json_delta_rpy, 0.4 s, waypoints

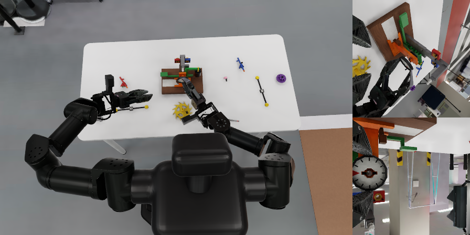R 536 20 111, 85 53 0, -1 0 100, 58. L 449 190 149, 36 -85 -38, -62 -52 58, 44. Camera -24 57 1250, 30 0 -95, -2 -100 -1

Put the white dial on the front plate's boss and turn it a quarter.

{"right": {"position": {"x": 10.8, "y": 1.0, "z": 1.9}, "rotation": {"roll": 0.0, "pitch": 0.0, "yaw": -2.0}, "grip": 0.18}, "left": {"position": {"x": -0.7, "y": -0.7, "z": -0.9}, "rotation": {"roll": 0.0, "pitch": 0.1, "yaw": 0.0}}}
